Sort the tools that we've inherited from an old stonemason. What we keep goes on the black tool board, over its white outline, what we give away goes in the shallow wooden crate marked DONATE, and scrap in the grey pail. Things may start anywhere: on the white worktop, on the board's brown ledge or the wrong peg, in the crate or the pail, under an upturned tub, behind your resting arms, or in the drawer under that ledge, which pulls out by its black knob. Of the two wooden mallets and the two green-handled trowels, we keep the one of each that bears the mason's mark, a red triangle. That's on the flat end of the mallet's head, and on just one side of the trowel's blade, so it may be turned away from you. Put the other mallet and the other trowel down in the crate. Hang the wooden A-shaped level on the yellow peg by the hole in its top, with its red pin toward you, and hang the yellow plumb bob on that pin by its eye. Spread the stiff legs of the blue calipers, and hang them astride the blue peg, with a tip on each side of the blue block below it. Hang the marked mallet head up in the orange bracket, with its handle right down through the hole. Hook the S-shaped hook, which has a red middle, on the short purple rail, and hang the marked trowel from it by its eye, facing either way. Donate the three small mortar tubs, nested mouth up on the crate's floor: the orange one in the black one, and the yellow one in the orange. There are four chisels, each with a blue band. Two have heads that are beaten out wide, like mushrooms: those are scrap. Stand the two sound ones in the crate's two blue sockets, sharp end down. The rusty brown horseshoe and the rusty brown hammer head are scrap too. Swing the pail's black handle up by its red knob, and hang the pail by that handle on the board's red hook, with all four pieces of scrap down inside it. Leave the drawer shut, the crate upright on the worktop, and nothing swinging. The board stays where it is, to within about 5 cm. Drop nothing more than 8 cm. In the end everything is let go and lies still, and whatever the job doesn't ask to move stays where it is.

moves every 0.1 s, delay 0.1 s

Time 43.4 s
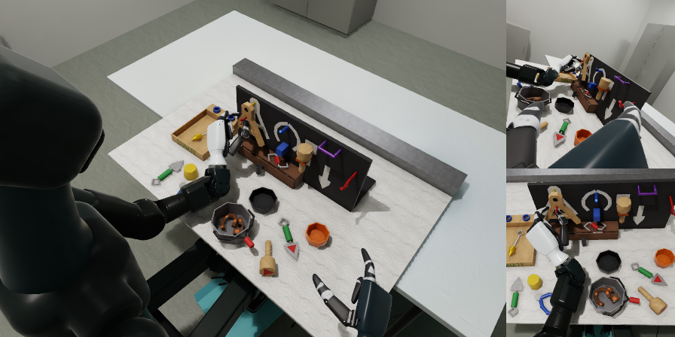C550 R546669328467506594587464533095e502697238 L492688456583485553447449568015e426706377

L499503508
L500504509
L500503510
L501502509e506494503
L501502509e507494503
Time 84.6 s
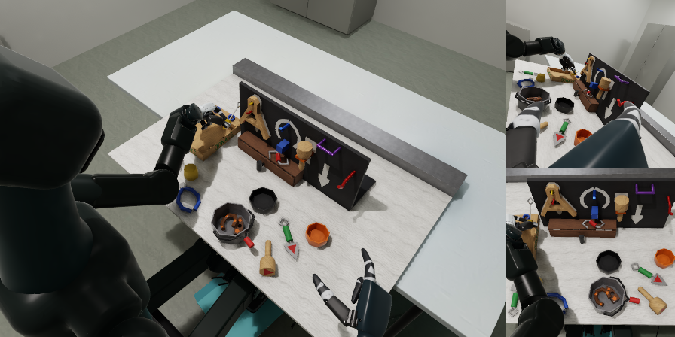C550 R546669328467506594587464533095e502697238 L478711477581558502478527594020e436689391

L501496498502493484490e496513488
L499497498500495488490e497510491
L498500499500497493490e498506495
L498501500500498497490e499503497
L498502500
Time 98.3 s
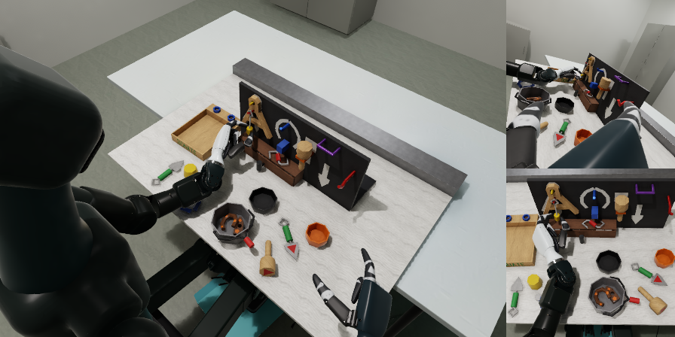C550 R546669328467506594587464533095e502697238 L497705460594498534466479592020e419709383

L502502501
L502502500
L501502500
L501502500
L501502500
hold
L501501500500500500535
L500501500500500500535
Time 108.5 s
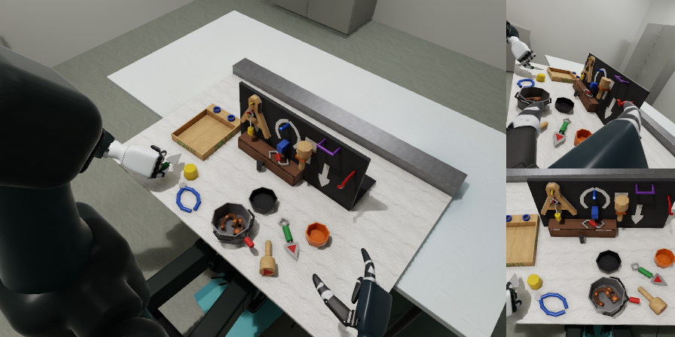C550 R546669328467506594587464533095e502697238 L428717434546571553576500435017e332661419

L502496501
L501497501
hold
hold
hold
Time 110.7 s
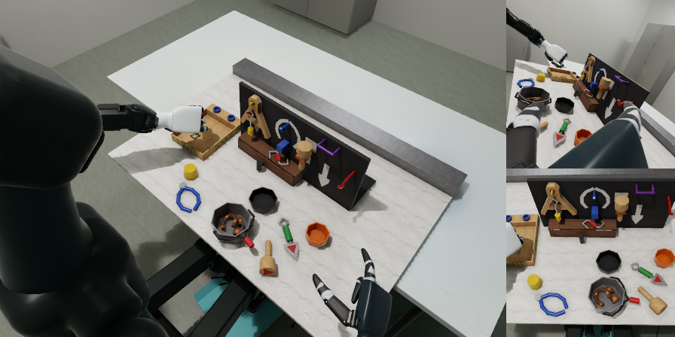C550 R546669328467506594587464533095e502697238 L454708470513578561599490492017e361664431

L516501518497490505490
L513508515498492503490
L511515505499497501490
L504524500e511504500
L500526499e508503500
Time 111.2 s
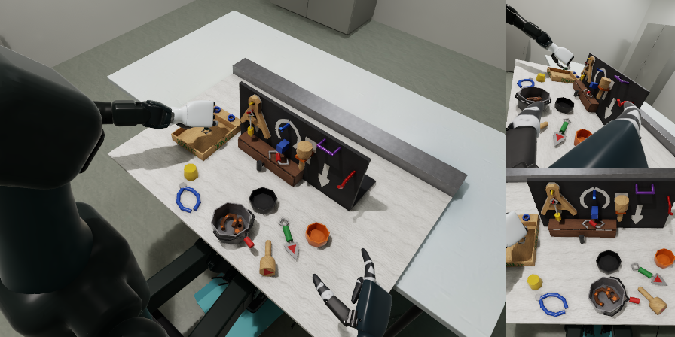C550 R546669328467506594587464533095e502697238 L460711476504581558600493504017e372663433

L499523498
L502511499
L502511499
L501511499
L500513498
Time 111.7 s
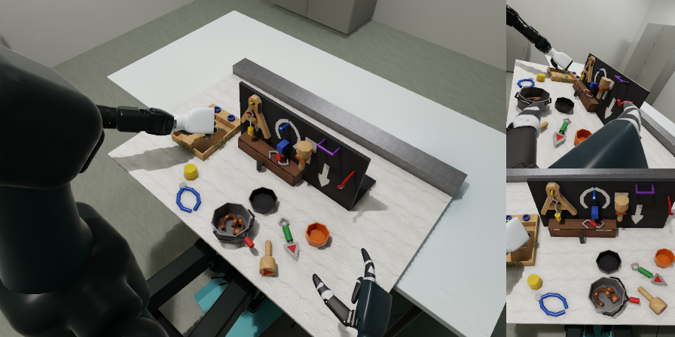C550 R546669328467506594587464533095e502697238 L460718476503581558600493505017e374664433

L499513498
L499512499e504501500
L500512499e504501500
L500511499
L502504499500501500535
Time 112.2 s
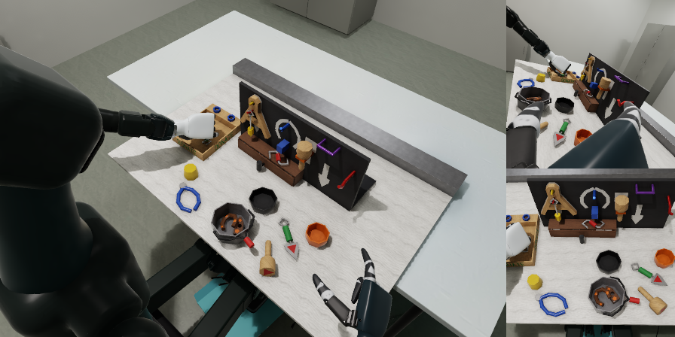C550 R546669328467506594587464533095e502697238 L459723476502581558600495505017e375665432

L502502499500501500535
L501502499500500500525
L501502499500500500507
L501502498
L501502498
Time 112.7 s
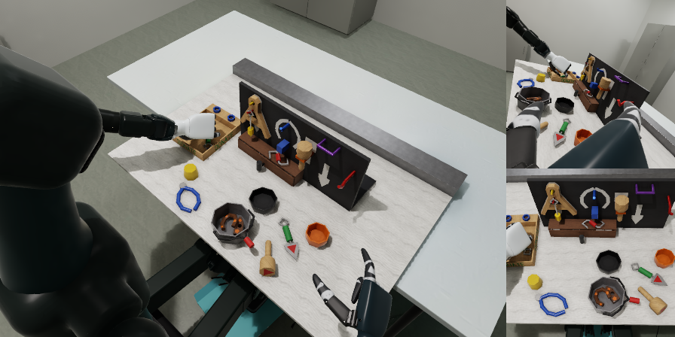C550 R546669328467506594587464533095e502697238 L459723476502581558600494505042e375666432

hold
hold
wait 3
L500490497
L500479494
L501471491
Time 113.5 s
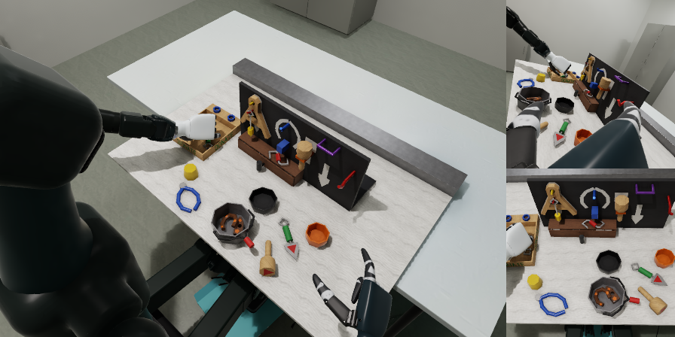C550 R546669328467506594587464533095e502697238 L459723475502581558600495504042e375665432

L500467494
L509473486496499498500
L518478479492497497500
L517485483495498498500
L522490479494500498496
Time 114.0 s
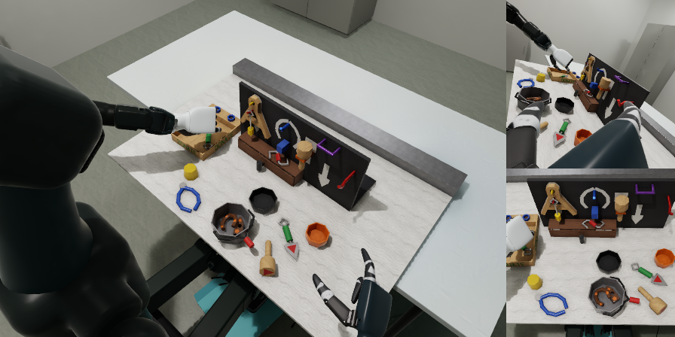C550 R546669328467506594587464533095e502697238 L462712469501585553599493508042e375660434

L524495475491499498500
L528494472491499498500
L530494470491499498500e525498500
L530495470491499498500e526498499
L530495472492499498500
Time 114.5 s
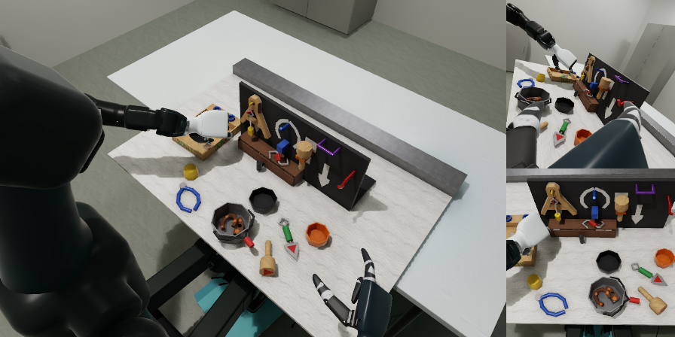C550 R546669328467506594587464533095e502697238 L473710457502592540599492513042e383661434

L529497470491499499492
L529498470490499500492
L529496471490499499500
L529496472490498499500
L528497472489497500500
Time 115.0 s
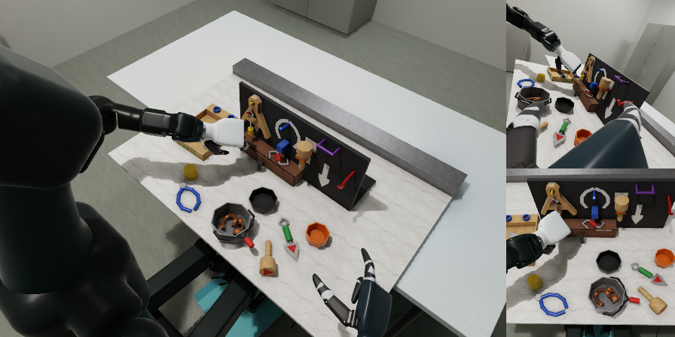C550 R546669328467506594587464533095e502697238 L485710443501597525599495516036e395662432

L528497472489497500500
L529496472489497500492
L529497471489497500492
L528497471489497500500
L527498470488496501500
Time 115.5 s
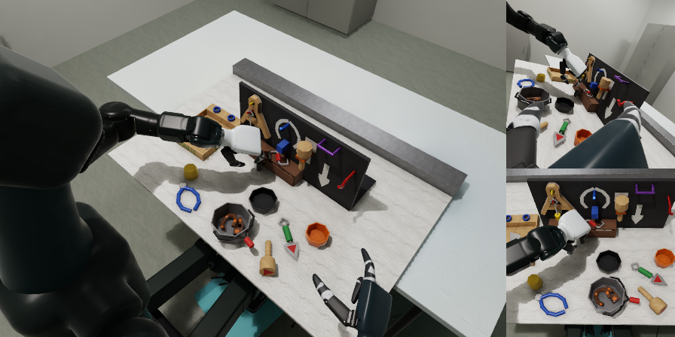C550 R546669328467506594587464533095e502697238 L498710430499600506598499522029e409664427

L527499471487495502500
L524498474489496502500
L524500473488495502500
L523501474488493503500
L519502478490494503500
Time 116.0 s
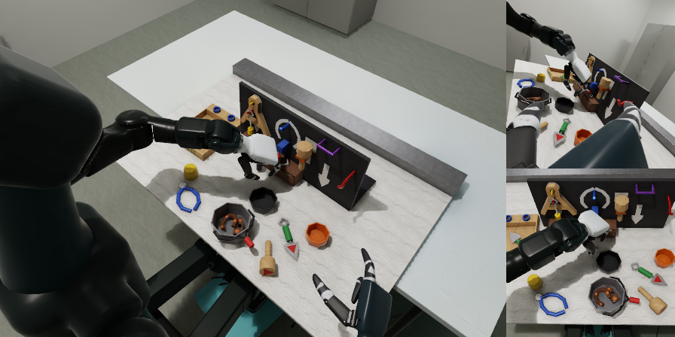C550 R546669328467506594587464533095e502697238 L509711417496599486595508529029e421665421

L515502481491495502500
L512504486491495503500
L509505489492494503500
L506502492495497502500
L503504495
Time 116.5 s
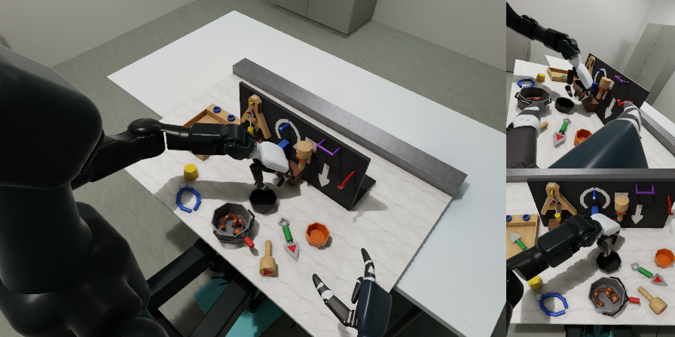C550 R546669328467506594587464533095e502697238 L515713410493596472592517536029e429666414

L501506499
L501508499499499500500
L501508499
L500510499
L500510499499499501500
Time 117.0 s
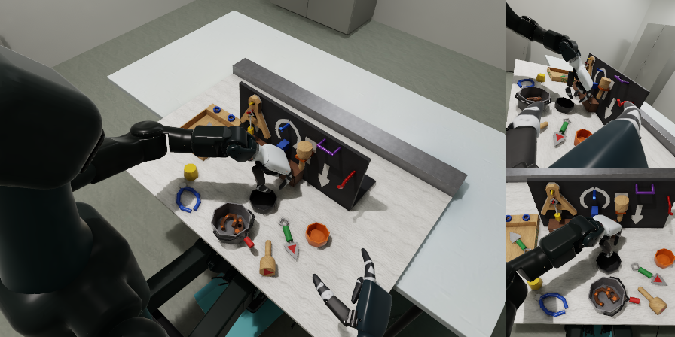C550 R546669328467506594587464533095e502697238 L516715409494595470591518537029e431667413

L500508499
L499505499
L499502499
hold
hold
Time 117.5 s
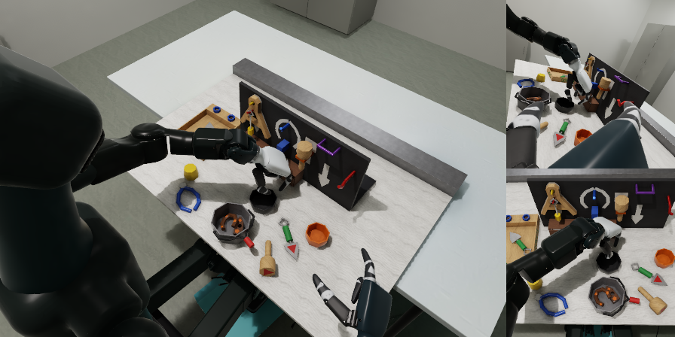C550 R546669328467506594587464533095e502697238 L516717409493595469591519538029e431668412

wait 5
L500507500
L500515499
L499519499
L498518498
L499513498
L499509499
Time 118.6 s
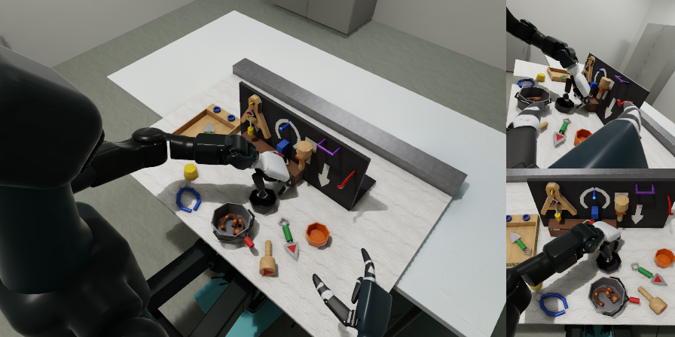C550 R546669328467506594587464533095e502697238 L515723409493595469591519538029e431671411

L500504500
hold
L501500500500500500473
L501500499500500500473
L500500499500500500495
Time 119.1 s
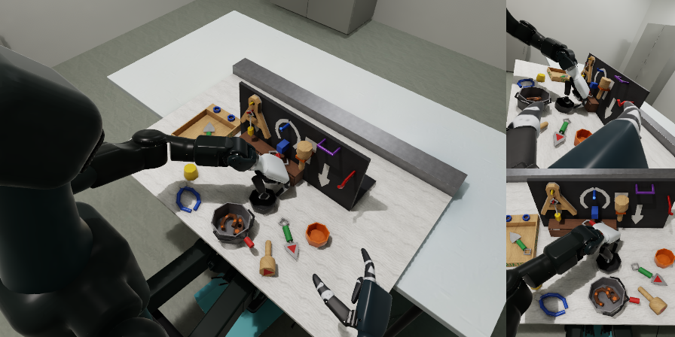C550 R546669328467506594587464533095e502697238 L515725409493595469591519538005e431672410

hold
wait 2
L500489501
L500478501
L501470500
L503464502
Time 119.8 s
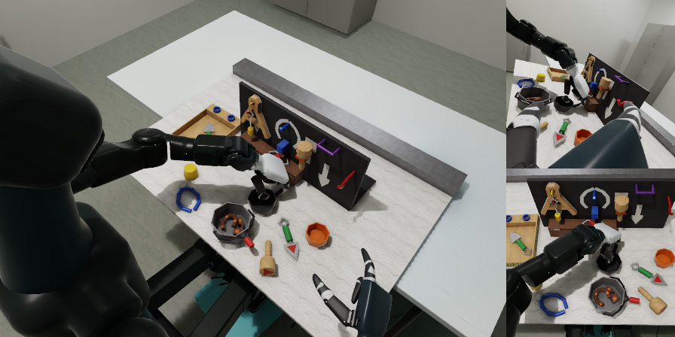C550 R546669328467506594587464533095e502697238 L515722408491595469591520537003e431671411

L502475501
L502487501
L500496501
L500498500
L500498500
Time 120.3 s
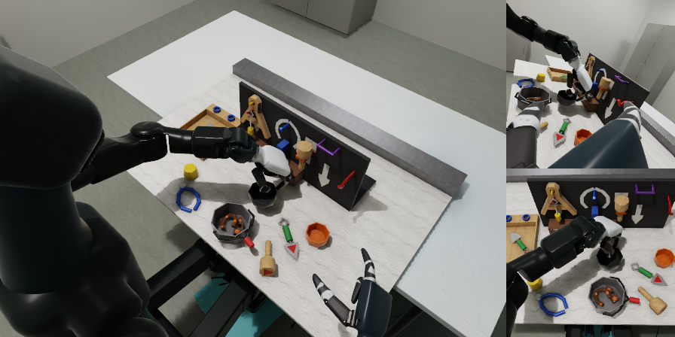C550 R546669328467506594587464533095e502697238 L515715408492595469591519537003e431667413

L500498500
L500498501
L500498501
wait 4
L489499510499498501500
L478497520497495502500
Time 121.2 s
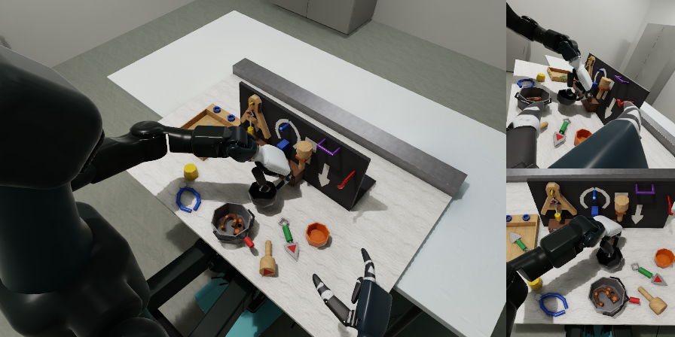C550 R546669328467506594587464533095e502697238 L515714408492595469591520537003e430667414

L471497529497493503500
L470500531498492503500
L471500530498492503500
L472499530498493502500
L472498531498493502500
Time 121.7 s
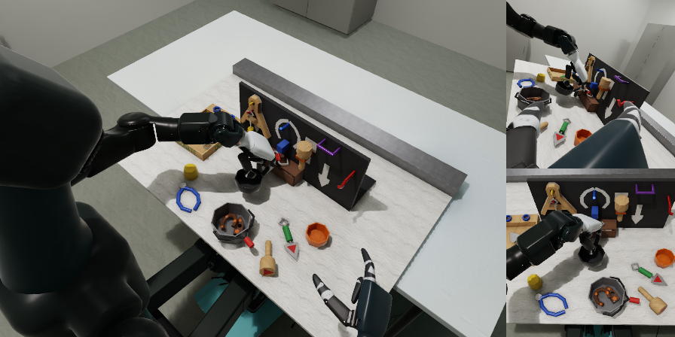C550 R546669328467506594587464533095e502697238 L503711421492593464585525546003e421666421

L472498532499492502500
L473499531499492502500e478504510
L473499531499492501500e478505509
L474499531499492500500
L473499531500492501500
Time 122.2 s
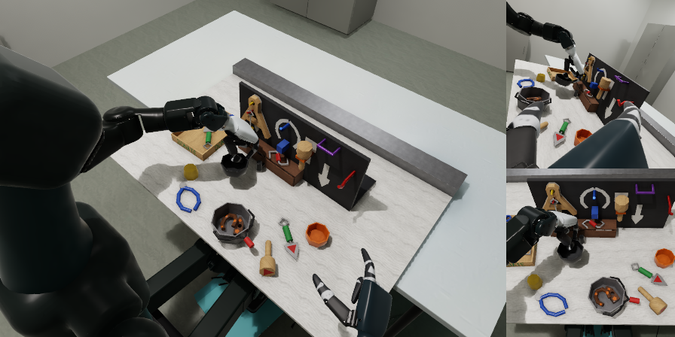C550 R546669328467506594587464533095e502697238 L491709435495592461578527556003e411665426

L472499531501492501500
L473499530501493501500
L473499530500492501500
L473499531500491501500
L472498532501491501500
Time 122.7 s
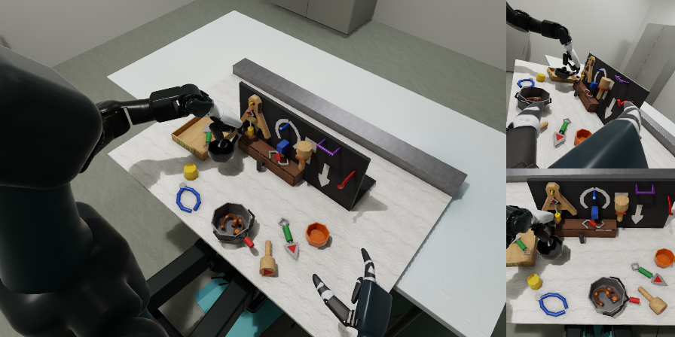C550 R546669328467506594587464533095e502697238 L480707449499593462571527565003e401664430

L472499531501491501500
L472499531501491500500
L472499531502491500500
L471499531502490500500
L472500532502490499500
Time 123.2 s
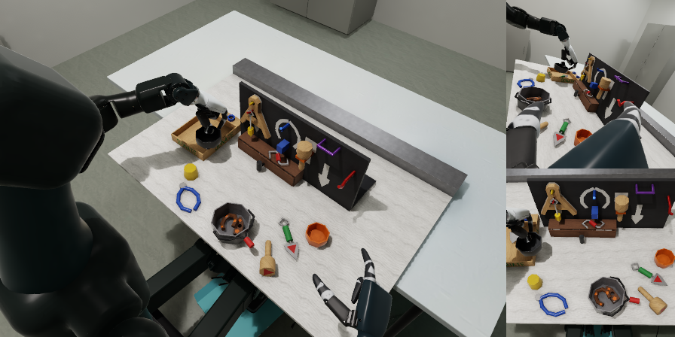C550 R546669328467506594587464533095e502697238 L468705463504593464561526575003e393662432

L472500532503490499500
L471501532503490500500
L471504531503490500500
L471506531503489499500e486509499
L475507526503490500500e489511498
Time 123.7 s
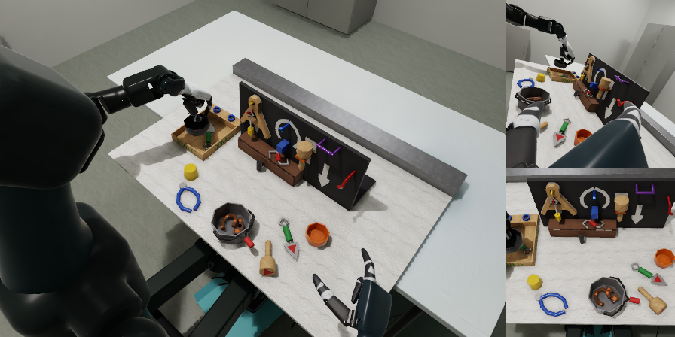C550 R546669328467506594587464533095e502697238 L456704477511595470549521585003e386661433

L482517515501493500500
L489525509500496500500
L493530505
L496529501
L499525498
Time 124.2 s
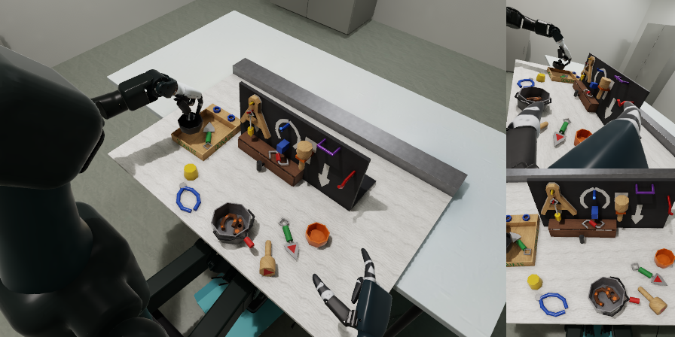C550 R546669328467506594587464533095e502697238 L449711484515595473540519590003e383665432

L499517498
L498514499
L500513500
L500514499
L499513499e503512496
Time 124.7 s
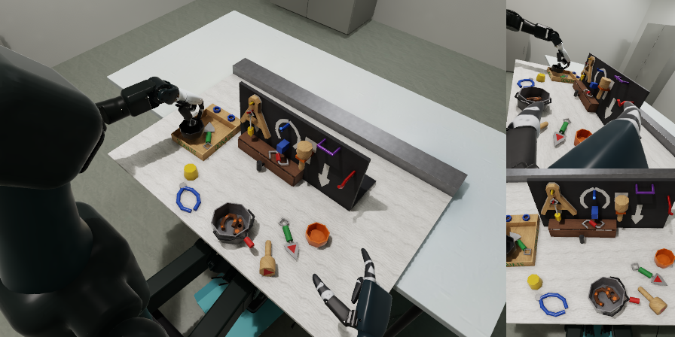C550 R546669328467506594587464533095e502697238 L450716484516595473540519590003e383669431

L499513499e502512495
L500513497
L499513498
L499509499500501501532
L499506500500501500532
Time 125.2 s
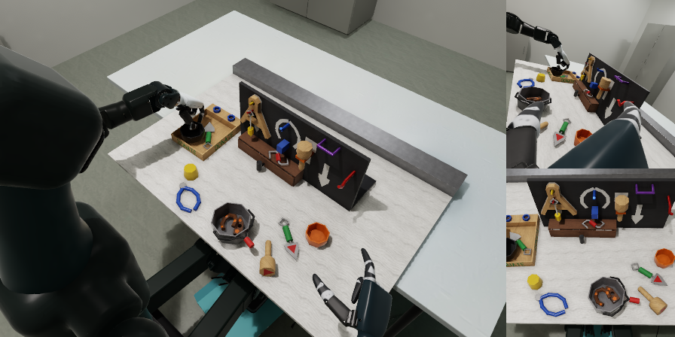C550 R546669328467506594587464533095e502697238 L449721484515595472540520590006e384672430

L500504500501500500520
L500504499500500500506
L499504499
L500504499
L500503499
L499502499
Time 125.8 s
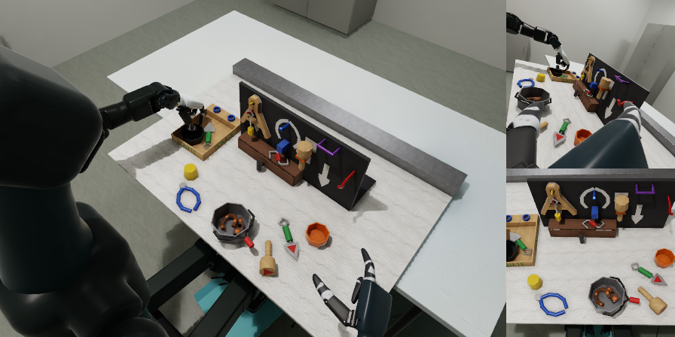C550 R546669328467506594587464533095e502697238 L449721484515595473540519589025e384672430

hold
hold
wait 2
L499488502
L499477503
L499469504
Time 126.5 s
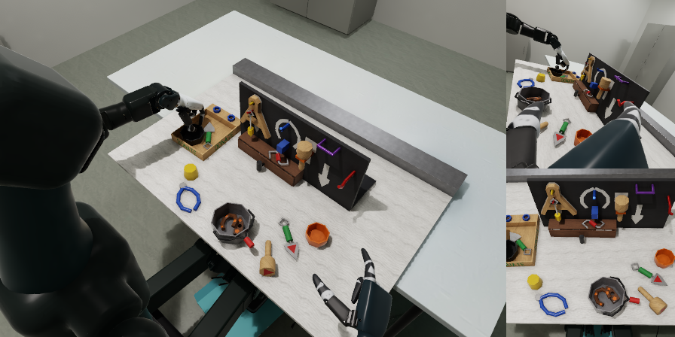C550 R546669328467506594587464533095e502697238 L449721483514595472540520589025e384672430

L501464505
L510472494496501493500
L517479484491501489500
L522489476488502489500
L524495473488503489500
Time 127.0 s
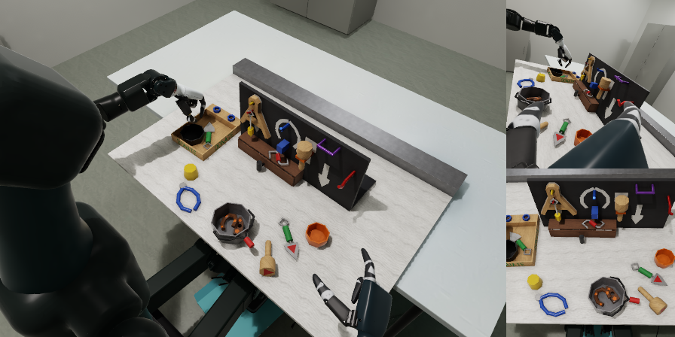C550 R546669328467506594587464533095e502697238 L452709481522591465544523587025e383668432

L522499476490503491500
L521503474491504493500
L523503471491505493500
L525503468490506492500e511517492
L526504467491506492500e512518491
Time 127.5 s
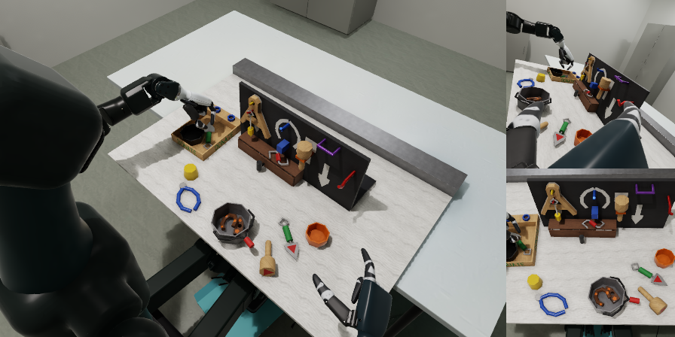C550 R546669328467506594587464533095e502697238 L463708469533580450552529580026e386672430

L526505467492506493500
L526505466493507494500
L518503477496505496500
L518502477498506496500
L521503473500508496500
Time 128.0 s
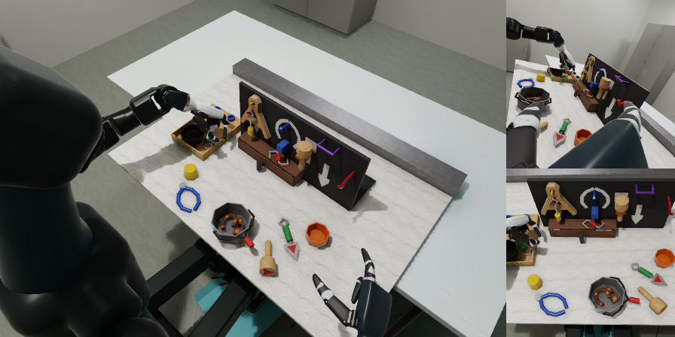C550 R546669328467506594587464533095e502697238 L473710456534572439562531572026e391678427

L525504468500509496500
L518503476500507497500
L518503476503508498500
L521504474507510498500
L521503473507511498500
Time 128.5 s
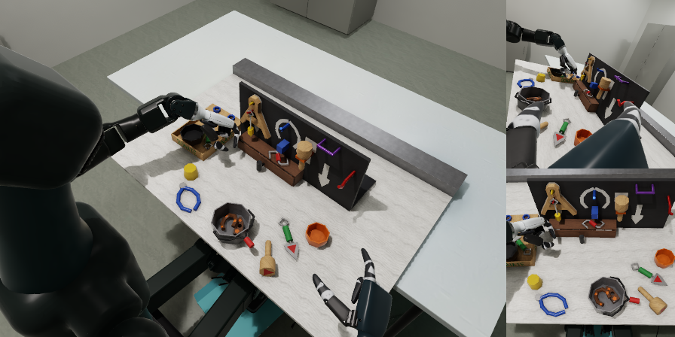C550 R546669328467506594587464533095e502697238 L482711446531572438572525565026e395681425

L522504470509513498500
L523505471513513498500
L527506468514514498496
L529506466513514498500
L522503475509509499500
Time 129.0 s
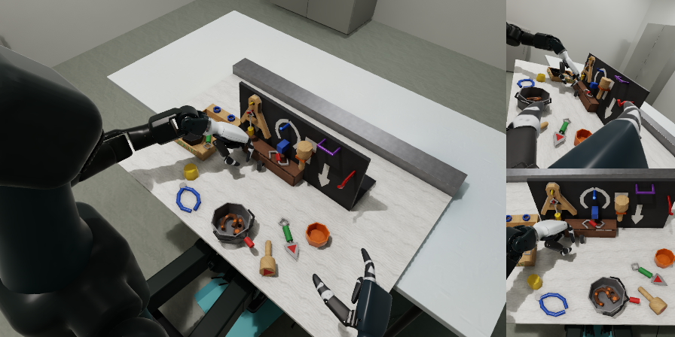C550 R546669328467506594587464533095e502697238 L492715434521583448584512553026e401684421

L525504480510507498500
L530508484514506498500
L526507485511505499500
L526506483512505497500
L529504487516504495500
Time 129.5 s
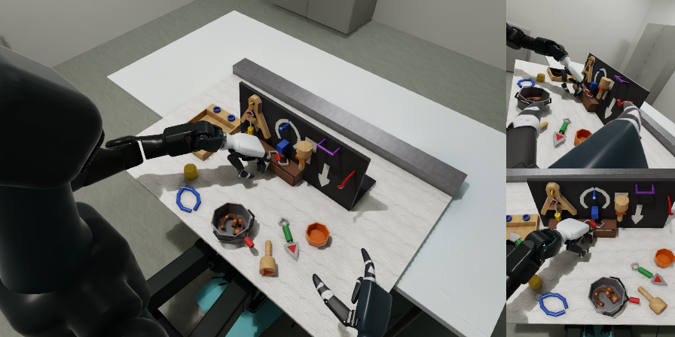C550 R546669328467506594587464533095e502697238 L504718426519591464589499545026e409685417

L527507478510502493500
L526508467503501490500
L520509468501501490500
L516509465497501492500
L516502463494501492500
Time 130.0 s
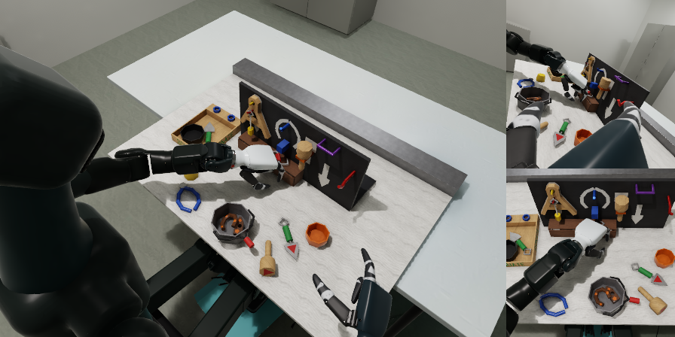C550 R546669328467506594587464533095e502697238 L515720417532592476588480542026e415690410

L517497462493502492500
L511498474495502495500
L511495476494502496500
L514491472492502496500
L518489466491502495500
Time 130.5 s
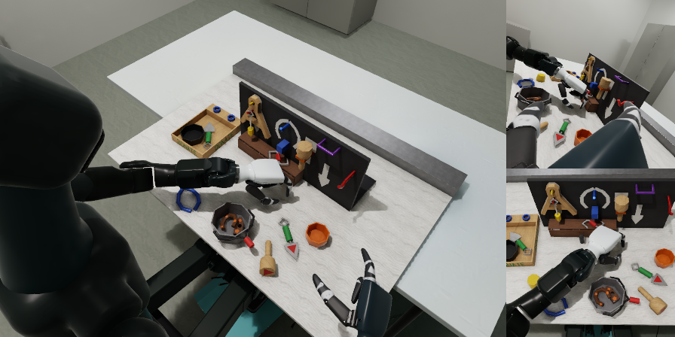C550 R546669328467506594587464533095e502697238 L522720403540586467588475541026e418695404

L513492474494502496500
L512492475493502497500
L514492473492502498500e513505482
L517490467491502497500e516504479
L512493473493502498500
